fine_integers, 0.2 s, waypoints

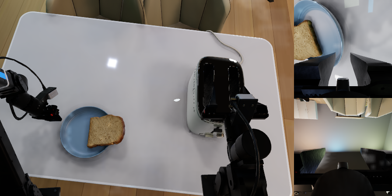R 246 -282 365, 99 -8 -6, 8 100 -3, 84. L 300 280 65, -15 -45 -88, 33 82 -48, 31. Camera -4 0 940, 39 -8 -92, -8 -99 5
24628,-28205,36498,415,16351,-851,8380,30050,27976,6478,-5523,-29348,7522,3096

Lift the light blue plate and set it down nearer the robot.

24628,-28202,36499,414,16350,-850,8380,29310,27737,6001,-5500,-28906,7747,3040
